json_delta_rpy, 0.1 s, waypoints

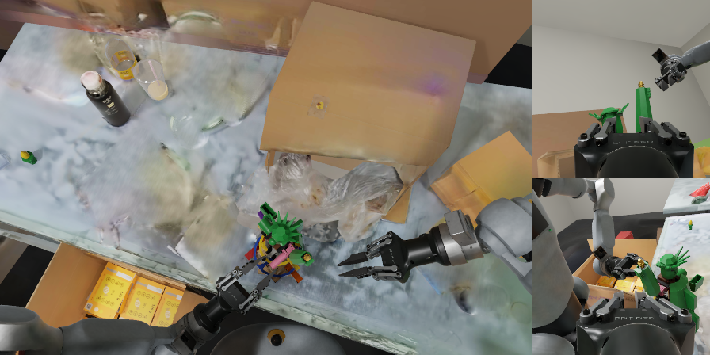R 255 -116 343, -12 87 -48, 98 1 -22, 17. L 278 29 277, 52 -74 43, -72 -65 -24, 35. Camera 151 36 1158, 34 -1 -94, -4 -100 0

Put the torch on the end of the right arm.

{"right": {"position": {"x": 0.2, "y": 0.0, "z": -0.2}, "rotation": {"roll": 0.0, "pitch": 0.1, "yaw": 0.1}, "grip": 0.18}, "left": {"position": {"x": 4.8, "y": 17.4, "z": -1.4}, "rotation": {"roll": 0.3, "pitch": 0.4, "yaw": 0.5}, "grip": 0.51}}
